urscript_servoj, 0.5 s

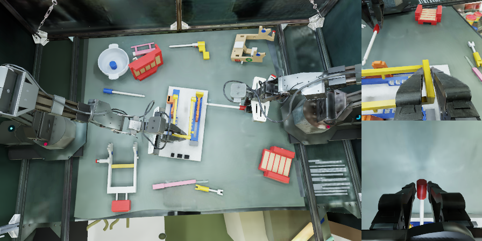R joints -12 -19 57 -1 36 0, 45 -230 51, 5 25 -97, -98 18 0, 16. L joints -5 8 49 8 -34 -5, -59 9 101, -17 -91 -38, -98 18 1, 10. Camera -204 20 861, 26 -1 -97, -6 -100 -1
servoj([-0.2023, -0.3243, 0.9991, -0.0111, 0.6266, 0.0072]) # right
rq_move(191) # right
servoj([-0.0884, 0.1356, 0.8520, 0.1425, -0.5999, -0.0848]) # left
rq_move(216) # left

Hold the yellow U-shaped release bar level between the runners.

rq_move(255) # right
servoj([-0.0864, 0.1632, 0.8541, 0.1344, -0.6373, -0.0686]) # left
rq_move(255) # left
